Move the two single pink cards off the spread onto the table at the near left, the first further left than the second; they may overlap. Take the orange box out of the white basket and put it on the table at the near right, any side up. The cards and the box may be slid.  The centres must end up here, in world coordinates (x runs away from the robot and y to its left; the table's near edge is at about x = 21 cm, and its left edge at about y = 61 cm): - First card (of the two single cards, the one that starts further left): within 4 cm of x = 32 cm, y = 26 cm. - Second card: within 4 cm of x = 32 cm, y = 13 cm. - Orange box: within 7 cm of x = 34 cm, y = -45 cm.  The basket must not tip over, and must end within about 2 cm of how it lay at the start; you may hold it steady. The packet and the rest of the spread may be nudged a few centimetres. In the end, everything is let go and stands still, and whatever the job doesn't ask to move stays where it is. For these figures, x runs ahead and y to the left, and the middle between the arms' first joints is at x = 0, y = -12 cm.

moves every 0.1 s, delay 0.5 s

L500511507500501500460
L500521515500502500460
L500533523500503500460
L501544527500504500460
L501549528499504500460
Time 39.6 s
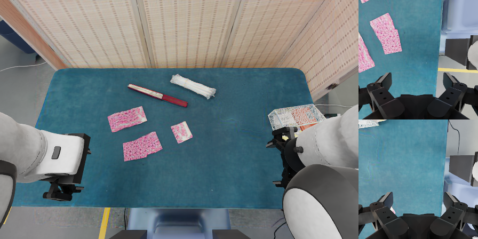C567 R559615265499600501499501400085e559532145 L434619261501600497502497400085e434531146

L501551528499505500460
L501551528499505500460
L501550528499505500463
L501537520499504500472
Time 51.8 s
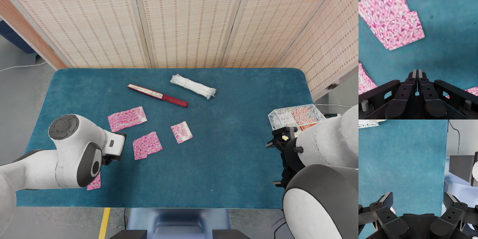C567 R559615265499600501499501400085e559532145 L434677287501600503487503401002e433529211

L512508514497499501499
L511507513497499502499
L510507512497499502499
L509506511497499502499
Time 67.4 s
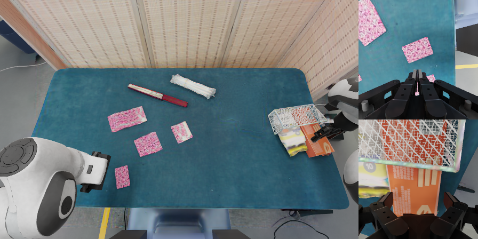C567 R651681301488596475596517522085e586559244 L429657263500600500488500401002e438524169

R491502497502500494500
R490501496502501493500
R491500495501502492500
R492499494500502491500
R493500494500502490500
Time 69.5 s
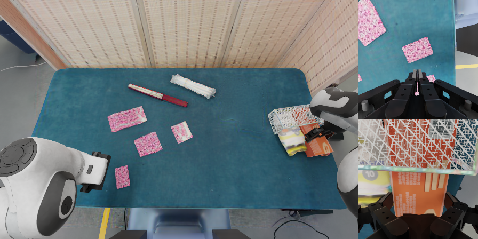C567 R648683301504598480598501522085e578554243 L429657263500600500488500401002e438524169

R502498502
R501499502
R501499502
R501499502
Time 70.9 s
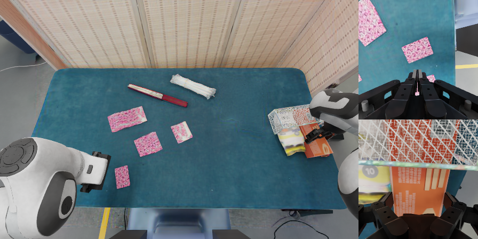C567 R648682300504598480598500522077e578553242 L429657263500600500488500401002e438524169

R505496460
R505497453
R504497449
R503496448
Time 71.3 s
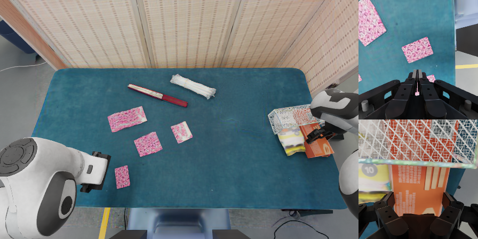C567 R648682299505598479598500522077e578552242 L429657263500600500488500401002e438524169

R502496449502498501490
R502496450502498501490
R501496450502498502490
R501496450
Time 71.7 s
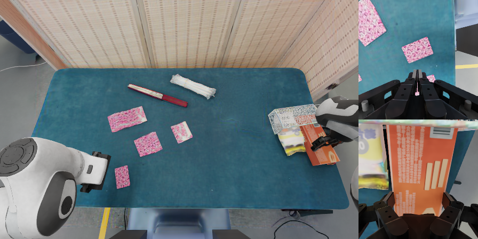C567 R652682286505597478598499520077e579548237 L429657263500600500488500401002e438524169

R502495450502500501490
R501495450
R499495451502501501490
R491496453
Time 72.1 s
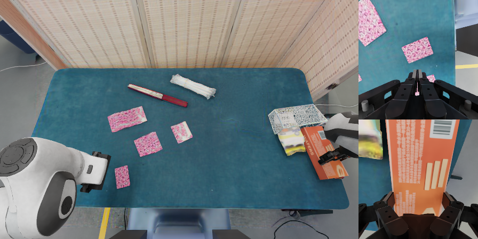C567 R654681272505597478598500520077e580544232 L429657263500600500488500401002e438524169

R484496454502501501490
R472496461
R462496467502501501490
R453495477502502501490
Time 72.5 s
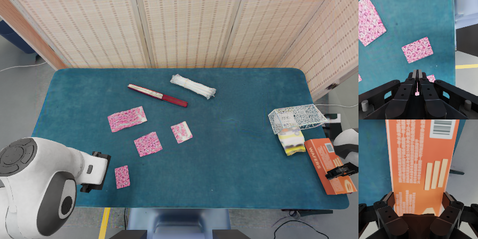C567 R656681258504597478598500518077e581540226 L429657263500600500488500401002e438524169

R448495484503503500490
R444495490503503500490
R443496492503504500490
R451496493503504500490
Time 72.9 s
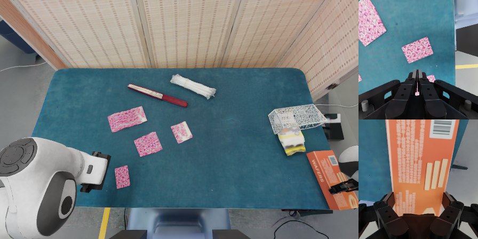C567 R653681247504597477598500517077e580536220 L429657263500600500488500401002e438524169

R452496493503504500490
R452496494503504500490
R457497494503504501490
R454497497503504501490
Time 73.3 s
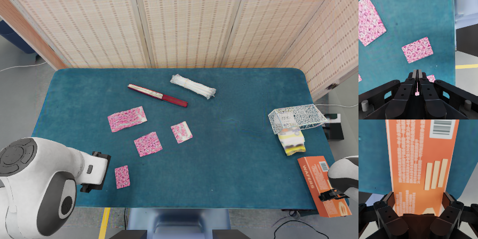C567 R639680243503597477599500516077e577531212 L429657263500600500488500401002e438524169

R452498499503504501490
R457498500502504500490
R454498503502504500490
R451498505502504501490
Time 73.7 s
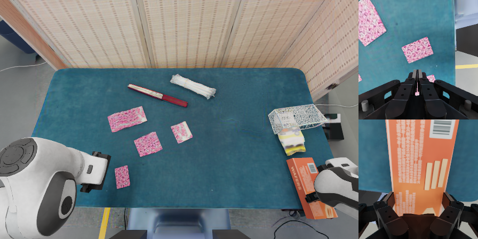C567 R626680241503597477599500513077e574528205 L429657263500600500488500401002e438524169

R460499505502503501490
R458499508501503501490
R457499511501504500490
R464499510501504500490
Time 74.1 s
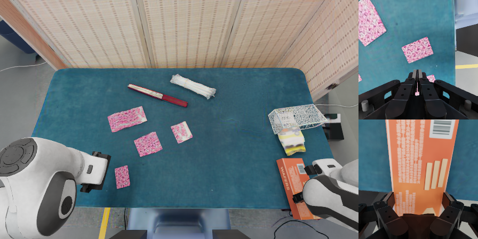C567 R614680241503598478599500511077e572526199 L429657263500600500488500401002e438524169

R461500513500504501490
R461501514500504501490
R464501513500504502490
R467501512500504502490
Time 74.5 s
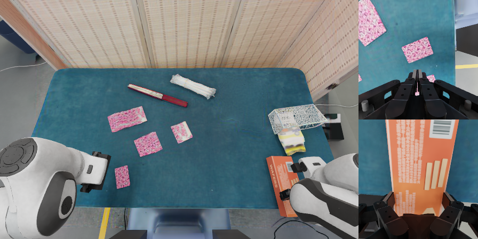C567 R603679244502598479600499509077e571525196 L429657263500600500488500401002e438524169

R472501510499504502490
R476502508499504501490
R479502507499503501490
R484502505499503501490
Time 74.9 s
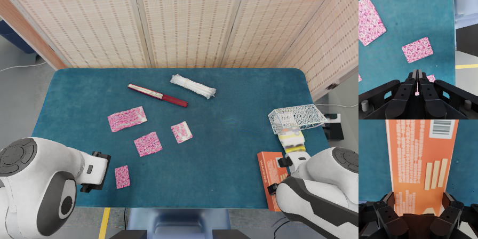C567 R593679249503598480600499508077e569525196 L429657263500600500488500401002e438524169

R487504504498503501490
R490506503498503501490
R491507503498503501490
R493509503
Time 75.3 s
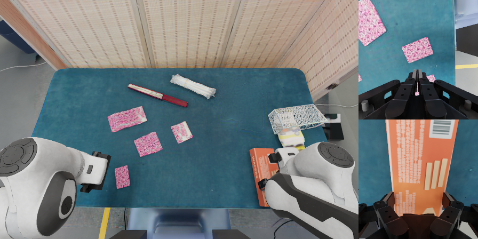C567 R585679252502598481600499507077e567525197 L429657263500600500488500401002e438524169

R495511503
R497512504
R498511504
R498509504
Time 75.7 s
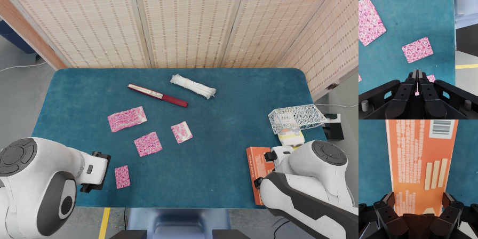C567 R583680253501598480600500506077e566525199 L429657263500600500488500401002e438524169

R498506503
R498505503
R498504503
R499504503
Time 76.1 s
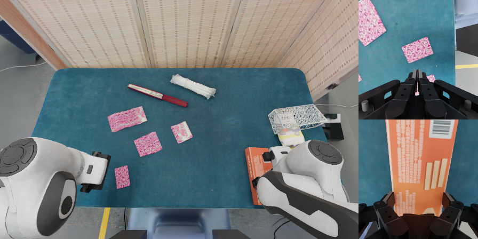C567 R582682253501598480600500505077e565526201 L429657263500600500488500401002e438524169

R500503502
R500502501
hold
hold
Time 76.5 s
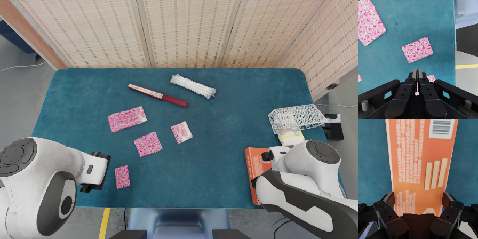C567 R582682253501598479600500504077e565526202 L429657263500600500488500401002e438524169

hold
hold
hold
R500500500500499499514
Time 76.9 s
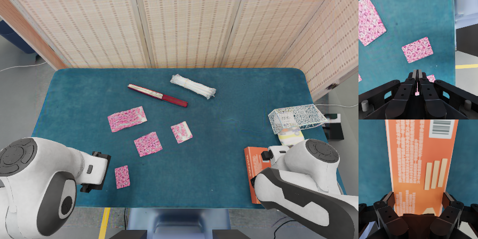C567 R582683253500598479600501504077e565526203 L429657263500600500488500401002e438524169

R500499500500499499508
R501497501500499499508
R501495501
R502492502
R502490501
R502491500
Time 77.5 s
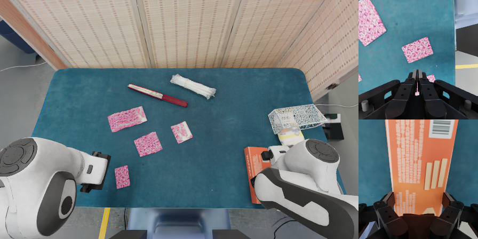C567 R582683253500598479600501504083e565526203 L429657263500600500488500401002e438524169

R501491498
R501492496
R501492496
R500492495
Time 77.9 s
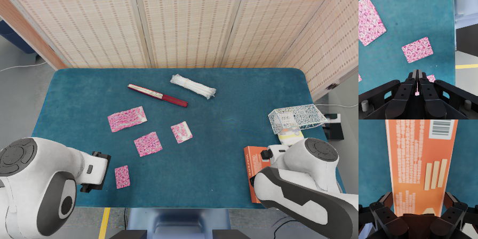C567 R582682255501598480600500504085e565526204 L429657263500600500488500401002e438524169

R500492495
R500493495
R500494496
R501496497
R501498497
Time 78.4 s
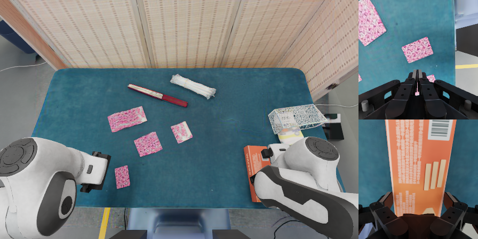C567 R582682255501598480600500505085e565526203 L429657263500600500488500401002e438524169

R502500497
R502501497
R501502497
R500501498
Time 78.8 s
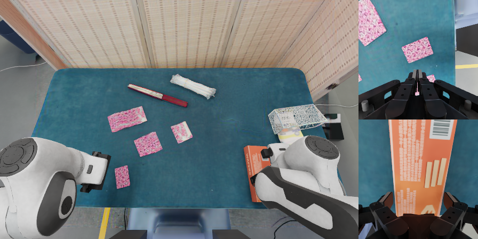C567 R582680255501598479600500505085e565526201 L429657263500600500488500401002e438524169

hold
hold
hold
hold
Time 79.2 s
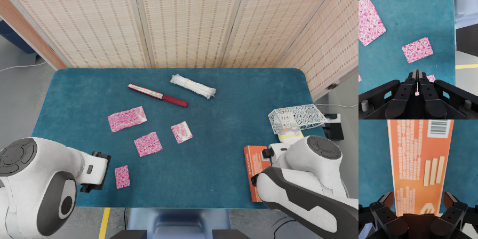C567 R582680254501598479600500504085e565525200 L429657263500600500488500401002e438524169

R500489503 L500500500500500500540
R501477504 L500500500500500500540
R501465505 L500500500500500500540
R502458506 L500500500500500500540
R502458507 L500500500500500500540
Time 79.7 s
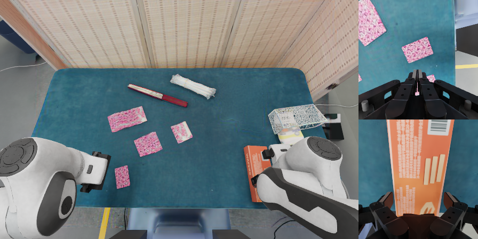C567 R582680254501598479600500504085e566525199 L429657263500600500488500401002e438524169

R501469505 L500500500500500500540
R501475504 L500500500500500500540
R500480503 L500500500500500500539
R501482503 L500500500500500500530
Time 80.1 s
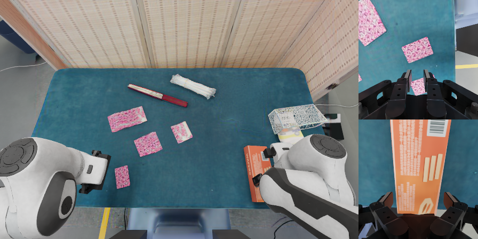C567 R582674255502598479600499505085e567524193 L429657263500600500488500401030e438524169

R501483503 L500500500500500500522
R501484504 L500500500500500500514
R500486504 L500500500500500500506
R500486504
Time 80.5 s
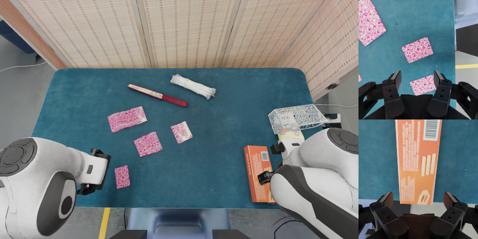C567 R583665256501598481600500505085e568524183 L429657263500600500488500401063e438524169

R500487503
R500488503
R500491503
R500494503
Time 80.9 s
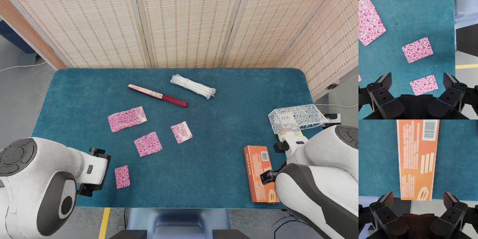C567 R583661256500598481600501504085e569524178 L429657263500600500488500401085e438524169

R500496502
R500497502
R500497502
R500497502
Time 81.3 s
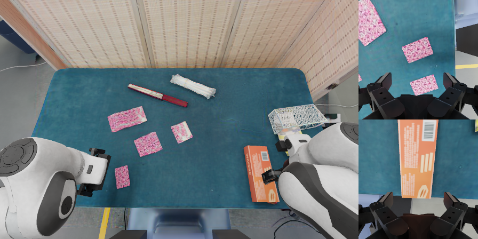C567 R583659257500598481600501504085e569524176 L429657263500600500488500401085e438524169

R500498503
R500499502
hold
hold
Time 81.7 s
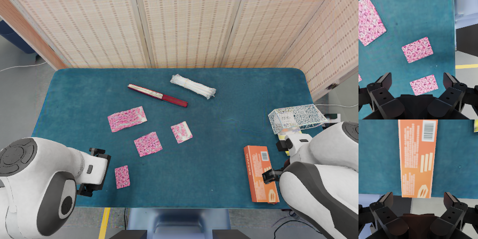C567 R583658257501598481600500504085e569524176 L429657263500600500488500401085e438524169

hold
hold
hold
hold
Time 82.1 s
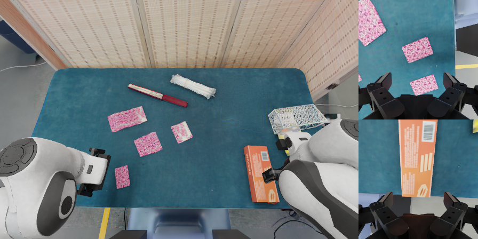C567 R583657257501598480600500505085e569524176 L429657263500600500488500401085e438524169

hold
hold
hold
hold
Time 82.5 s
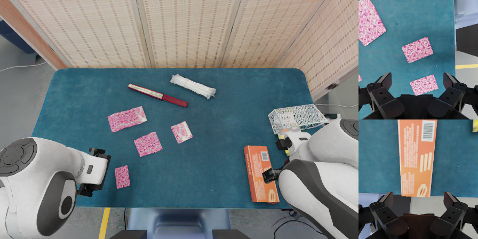C567 R583658257502598479600499505085e569524176 L429657263500600500488500401085e438524169

hold
hold
hold
hold
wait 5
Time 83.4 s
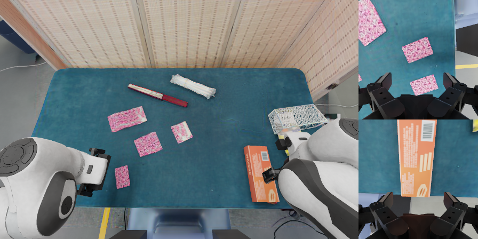C567 R583658257501598479600499504085e569524177 L429657263500600500488500401085e438524169

hold
hold
hold
hold
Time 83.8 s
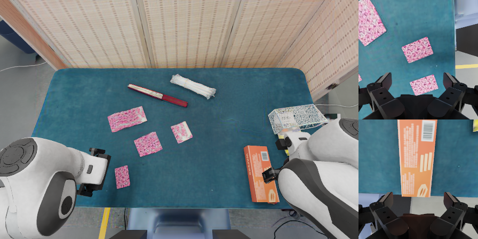C567 R583658257501598479600500504085e569524177 L429657263500600500488500401085e438524169

done
